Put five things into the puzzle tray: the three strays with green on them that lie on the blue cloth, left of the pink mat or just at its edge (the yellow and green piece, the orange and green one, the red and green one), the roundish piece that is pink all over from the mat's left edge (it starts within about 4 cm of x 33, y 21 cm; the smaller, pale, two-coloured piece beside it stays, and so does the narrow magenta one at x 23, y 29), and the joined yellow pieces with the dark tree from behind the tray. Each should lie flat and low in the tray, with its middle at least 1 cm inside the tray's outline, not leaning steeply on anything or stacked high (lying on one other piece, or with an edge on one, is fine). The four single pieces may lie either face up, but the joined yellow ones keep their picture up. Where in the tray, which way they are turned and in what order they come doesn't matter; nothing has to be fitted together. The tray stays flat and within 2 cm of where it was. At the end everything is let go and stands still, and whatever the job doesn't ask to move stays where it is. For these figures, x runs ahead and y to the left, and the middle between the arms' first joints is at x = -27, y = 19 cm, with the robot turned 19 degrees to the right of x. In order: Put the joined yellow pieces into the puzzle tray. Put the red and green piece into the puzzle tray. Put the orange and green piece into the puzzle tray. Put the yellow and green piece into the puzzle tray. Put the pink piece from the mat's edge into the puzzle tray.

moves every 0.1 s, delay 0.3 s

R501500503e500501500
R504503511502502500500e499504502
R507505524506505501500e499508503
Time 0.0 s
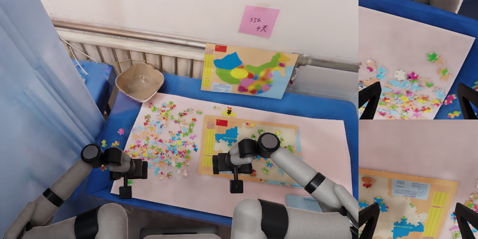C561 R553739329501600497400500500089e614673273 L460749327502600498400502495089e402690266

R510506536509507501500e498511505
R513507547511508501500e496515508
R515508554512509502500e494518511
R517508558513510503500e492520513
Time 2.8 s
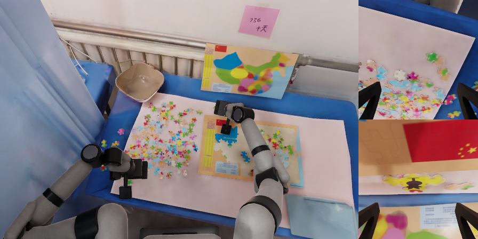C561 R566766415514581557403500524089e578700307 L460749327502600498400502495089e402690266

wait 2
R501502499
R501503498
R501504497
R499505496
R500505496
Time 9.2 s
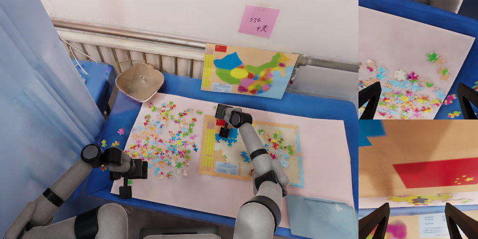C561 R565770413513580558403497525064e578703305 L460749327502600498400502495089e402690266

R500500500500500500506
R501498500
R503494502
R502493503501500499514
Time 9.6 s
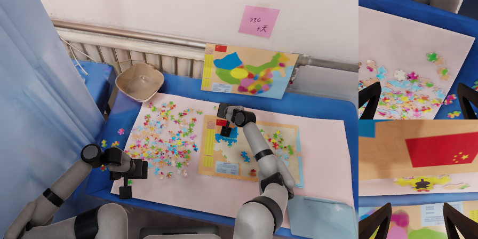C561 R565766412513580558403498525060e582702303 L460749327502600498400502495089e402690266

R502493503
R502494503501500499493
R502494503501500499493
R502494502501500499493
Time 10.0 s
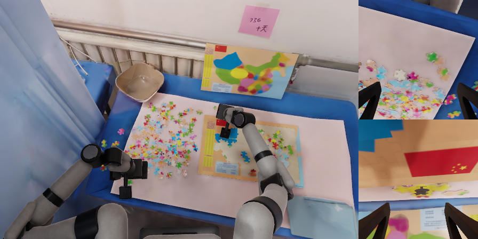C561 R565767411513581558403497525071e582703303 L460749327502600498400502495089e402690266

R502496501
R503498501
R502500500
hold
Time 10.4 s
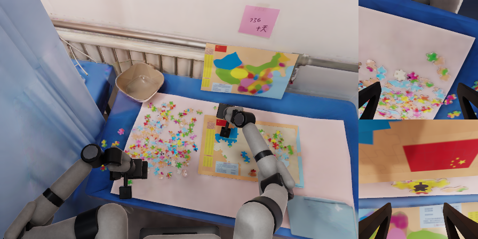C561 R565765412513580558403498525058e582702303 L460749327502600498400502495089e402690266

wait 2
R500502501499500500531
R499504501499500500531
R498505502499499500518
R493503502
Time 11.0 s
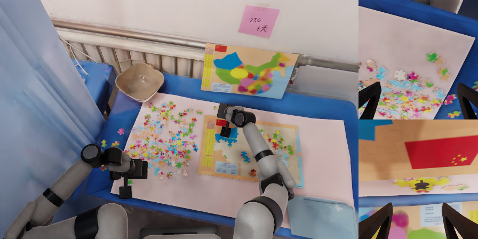C561 R566765412514580558403498525071e582702303 L460749327502600498400502495089e402690266

R494502502
R495503502500499500500
R495505502
R495504502500499500500
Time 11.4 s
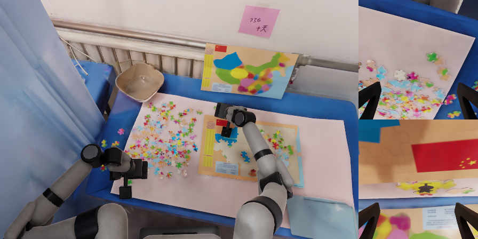C561 R566767412514580558403499525088e581702304 L460749327502600498400502495089e402690266

R494504502
R494504502500498500500
R494505502
R495504502
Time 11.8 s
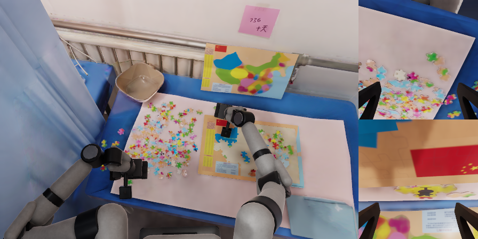C561 R566768413515581557403500525088e580702304 L460749327502600498400502495089e402690266

R494503502
R495503502
R495504502
R496505501
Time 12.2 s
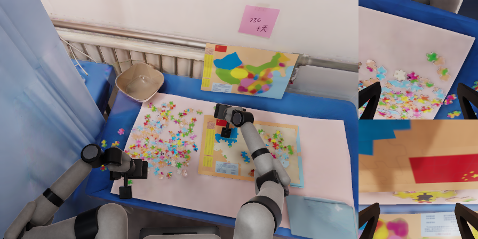C561 R566770413514581557403501524088e579702305 L460749327502600498400502495089e402690266

R495504502
R495504501
R495504501
R495504502
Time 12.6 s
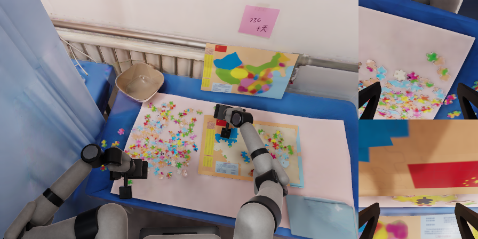C561 R566771413514581557403501524088e578702305 L460749327502600498400502495089e402690266

R495505501
R495505501
R495505501
R500500500
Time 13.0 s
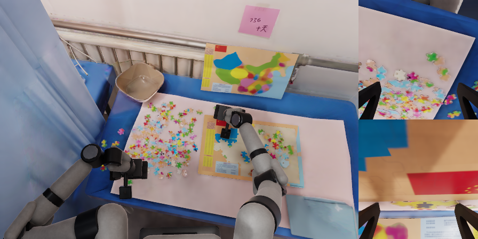C561 R566772413514581557403501524088e577702306 L460749327502600498400502495089e402690266

R500500500
hold
hold
R498502499
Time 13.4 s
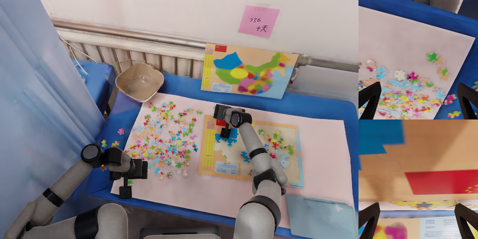C561 R566772414514580558403500523088e577702306 L460749327502600498400502495089e402690266

R498503499
R499506497
R499506497
R499506497
R499505497
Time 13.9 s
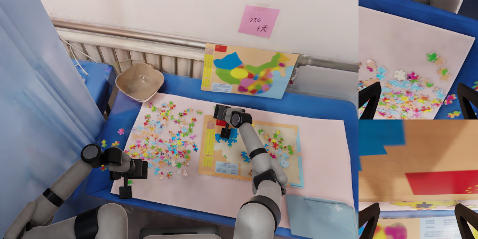C561 R566772414514580558403500523088e577702306 L460749327502600498400502495089e402690266

R499505498
R499505498
R498504498
R498504498
R498504498
R498505498
R497501500
R496496502
R494497501
R492498500
R493502498
R495503498
R497506497
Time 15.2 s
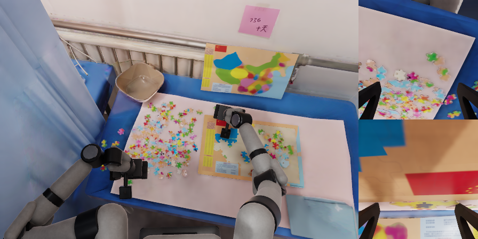C561 R566772414515580558403500524088e577703306 L460749327502600498400502495089e402690266

R496505497
R496505497
R496505497
R496505497499500500495
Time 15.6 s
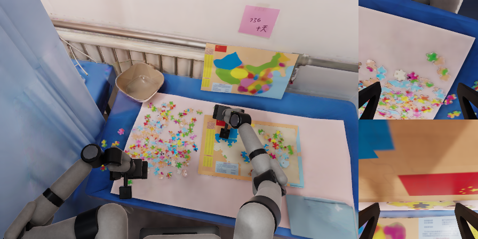C561 R565772413514580558403500523088e577703306 L460749327502600498400502495089e402690266

R496505497499500500495
R498505497499500500493
R499504498499500500493
R500504498499500500493
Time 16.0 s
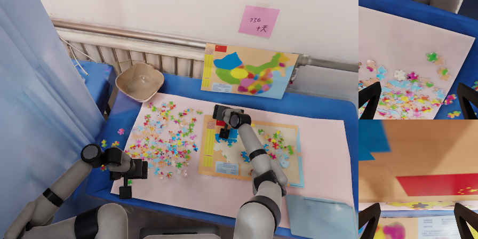C561 R564772413514580559403500523084e577703305 L460749327502600498400502495089e402690266

R501504498499500499493
R501504497499500499493
R501504497499500500493
R501503498499500500493
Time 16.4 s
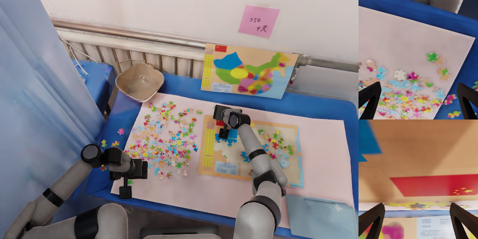C561 R564772414514580559403500523074e577703305 L460749327502600498400502495089e402690266

R500503498499500500493
R502503498499500500495
R502503498499500499506
R502502498
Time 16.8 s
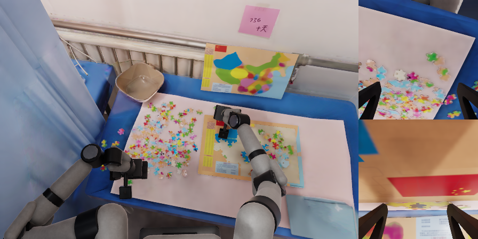C561 R564772414514580559403500523070e577703305 L460749327502600498400502495089e402690266

R502500499
R502498499
R502496499
R501492500
R500488500
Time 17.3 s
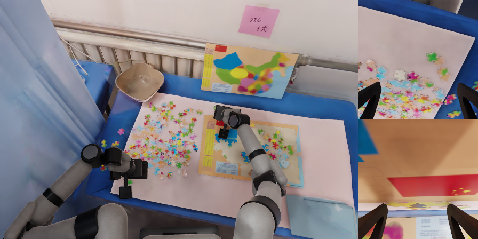C561 R564772413514580559403500523069e577703305 L460749327502600498400502495089e402690266

R502478498
R504469497
R505476500
R506487503
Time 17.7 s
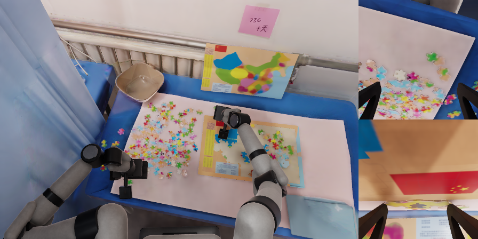C561 R563771412514581557403501523069e578703305 L460749327502600498400502495089e402690266

R502492504
R502492504
R502492504
R502492504
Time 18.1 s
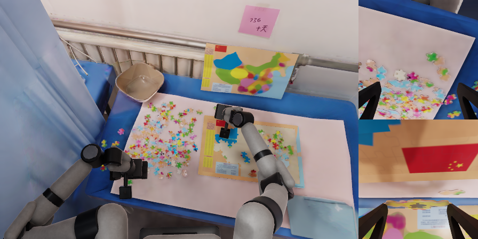C561 R564766411514581557403501523069e582702303 L460749327502600498400502495089e402690266

R502494503
R502495502
R501496502
R500496502
R499497502
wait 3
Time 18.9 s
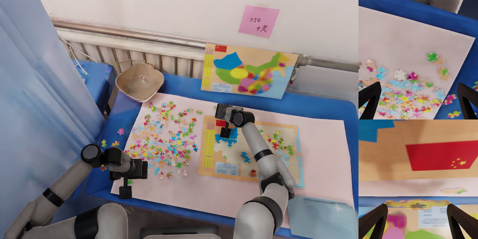C561 R564765411514581557403501523069e582702303 L460749327502600498400502495089e402690266

hold
R502499498e503500498
R509498493501501500500e512498491
R518497484502501500500e524495482
R525500474e533492474
R525507463e535489470
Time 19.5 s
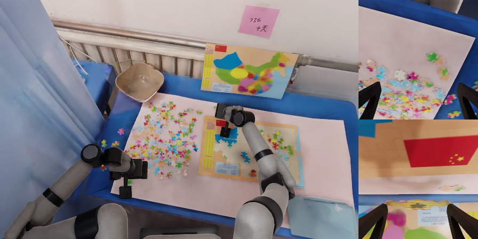C561 R564764411514580558403500523069e584701302 L460749327502600498400502495089e402690266

R521508458e534485469
R515508458498500499500e529483471
R513508462496500500500e522485477
R508506475e513489485
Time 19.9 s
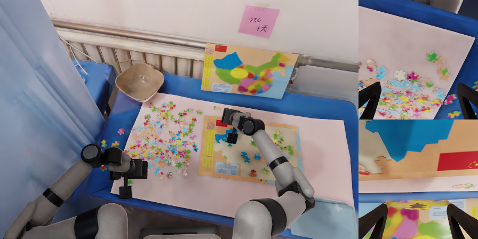C561 R571762399513579560403499523069e596697293 L460749327502600498400502495089e402690266

R505505489e505495493
R501504496
R500503498
R500503498
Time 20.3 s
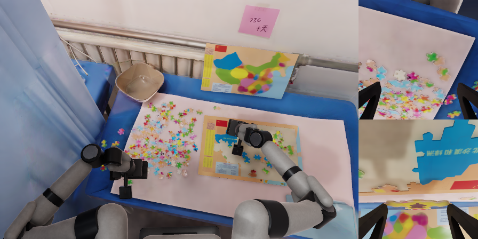C561 R575764389513581557403500522070e603692286 L460749327502600498400502495089e402690266

R500503498
R500503498
R500502498
hold
hold
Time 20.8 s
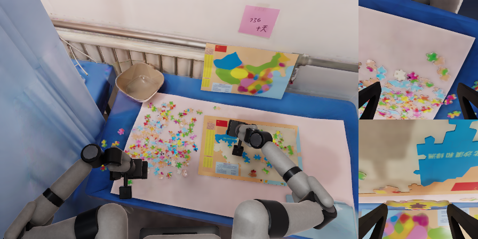C561 R575764389513581557403500523070e603692286 L460749327502600498400502495089e402690266

hold
R500507500
R500512500
R500512500
R499511500
R498510502
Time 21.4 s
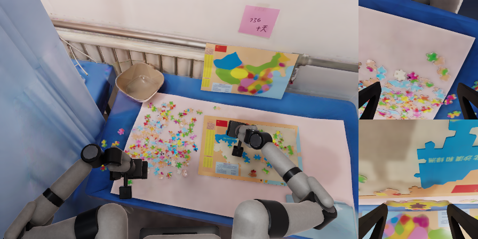C561 R575765388513581557403500523070e603693285 L460749327502600498400502495089e402690266

R499509502
R498507501
R499504501500500500514
R499501502500500500514
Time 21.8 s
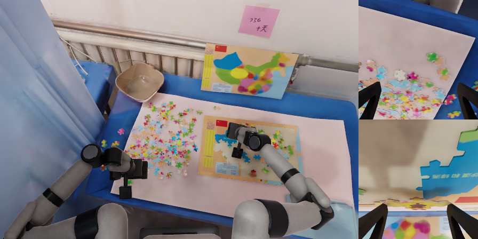C561 R576769388514581557403500523070e602695286 L460749327502600498400502495089e402690266

R500501501500500500509
hold
hold
hold
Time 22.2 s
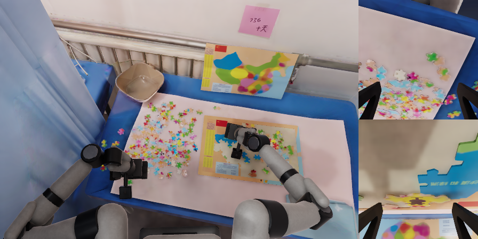C561 R575770388513581557403500523082e602695286 L460749327502600498400502495089e402690266

R499498501
R499495501
R504476497500500500507
R509458493500500500507
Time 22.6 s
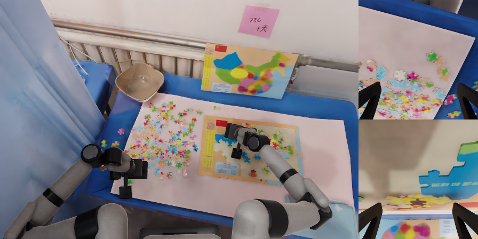C561 R575771388514581556403500523082e603694285 L460749327502600498400502495089e402690266

R511465497
R510485500
R502500497
R500504496
R500502497
